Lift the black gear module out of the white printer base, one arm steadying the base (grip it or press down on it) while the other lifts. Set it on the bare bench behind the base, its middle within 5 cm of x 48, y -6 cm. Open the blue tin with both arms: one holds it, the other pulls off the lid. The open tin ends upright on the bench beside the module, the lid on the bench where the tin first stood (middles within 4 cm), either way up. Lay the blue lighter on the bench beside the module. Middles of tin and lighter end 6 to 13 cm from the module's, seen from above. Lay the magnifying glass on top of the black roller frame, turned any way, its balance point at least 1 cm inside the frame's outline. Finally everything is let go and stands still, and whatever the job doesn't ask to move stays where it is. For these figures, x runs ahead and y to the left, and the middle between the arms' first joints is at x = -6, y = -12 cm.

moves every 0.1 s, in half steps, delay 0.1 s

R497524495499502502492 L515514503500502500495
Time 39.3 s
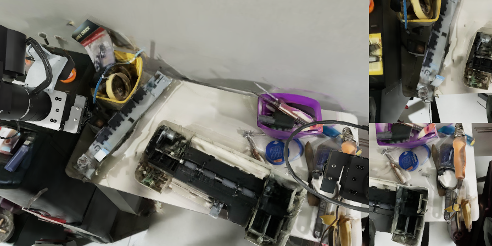C562 R576628292513587548597500474098 L440631327514589543596497474098

R491548488499506502492 L530530505500504500495
R485570481499508504480 L545546506502506500487
R485568479503512503484 L551546508504504499490
R486562485506512501492 L550538513508502500495
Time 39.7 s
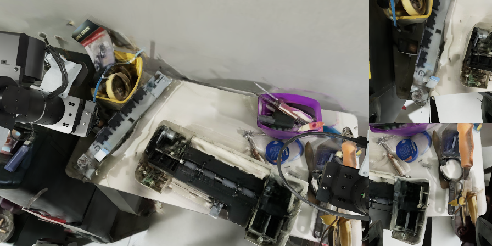C562 R575639289510590543596503471080 L445638327516591539595497470087

R487562491506512501485 L551536516510502500490
R489566490504512501485 L552540518510502500490
R491568490504512501492 L552542518510502498494
R489570490504512501485 L552542518510502498490
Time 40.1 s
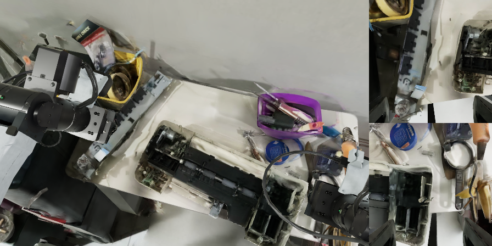C562 R572652285510591541594505466061 L455647327518590539593497465075

R489568490506514501485 L552540520512500497490
R489568490506514501491 L554542520510500498494
R492568492506514501485 L557544521510502498489
R492570494506512501485 L557548523508502498489
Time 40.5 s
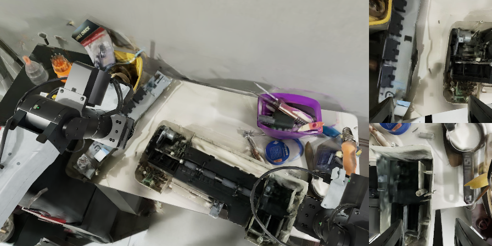C562 R569666281510592539592507461043 L464655328519589540592498461063

R492570494504512499492 L557552523508502498494
R496572499506510499500 L557554523508502498491
R499572504507508496500 L559554523508502498491
R504566509507506496500 L557550523508502498495
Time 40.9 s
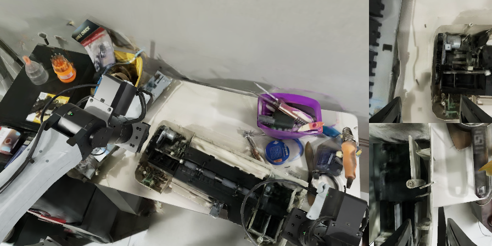C562 R566681278510593537590508456032 L473664329521589540590498457050

R507550513509504496500 L558554525508502498492
R509534519509502496500 L554554526508502498492
R508526517507502496500 L547548526506500499500
R507514513505502497500 L539542524506500499495
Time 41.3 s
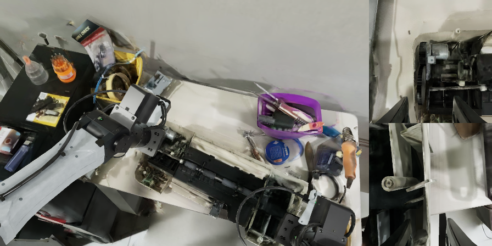C562 R566690278510592538589508455032 L482673332522589541588499453040

R504504509 L530534524506498499495
R504498507 L523532519
L518528516
L513522511
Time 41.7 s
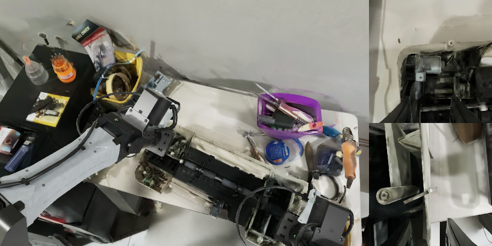C562 R567691279511591540589509455032 L486679334523588542588499452036

R501502498500500498468 L509520510
R500502498500500498468 L504520509
R500502498500500498487 L504522509
L502524508
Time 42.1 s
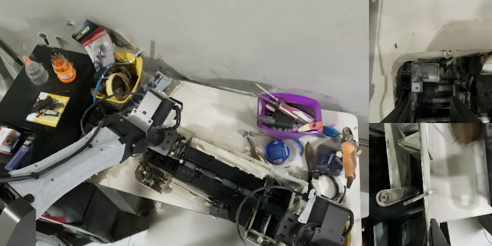C562 R567691279512591540589509455004 L488681336524587543588499453036

L502524510
L501520506
L499514504
L496510501
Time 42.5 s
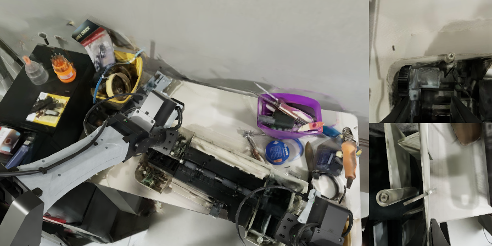C562 R567691279512591540589508454004 L489683337524587543588499453036

L496508501
L496508499
L496508499
L496508499
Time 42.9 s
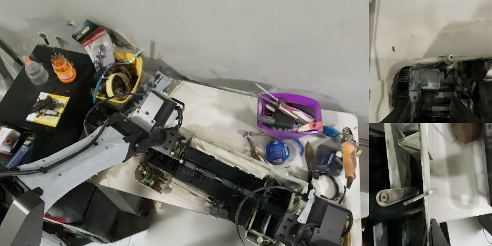C562 R567691279512591540589508454004 L489684337524587543588499453036

L498508499
L498504500
hold
hold
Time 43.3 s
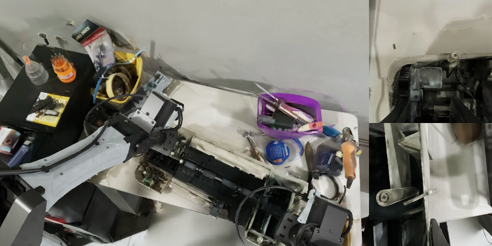C562 R567691279512591540589508454004 L488685337523588543589500454036

hold
L503510503
L506520509500502500500
L507530513
L510534514
L510530514
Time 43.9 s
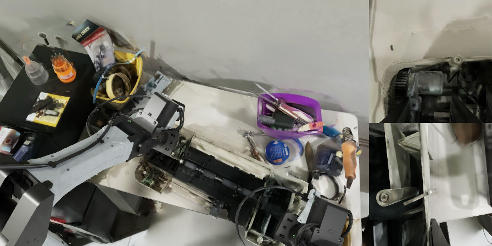C562 R567692279512591540589508454004 L489688338522588542589500454036

L512526518
L511526518
L512526518
L507516513
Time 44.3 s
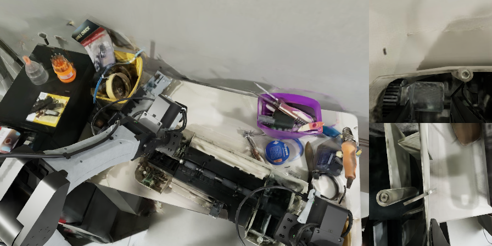C562 R567692279512591540589508454004 L490693340522588542589500454036

L504506509
L500504502500502500465
L500504500500502500465
L498506500500504500475
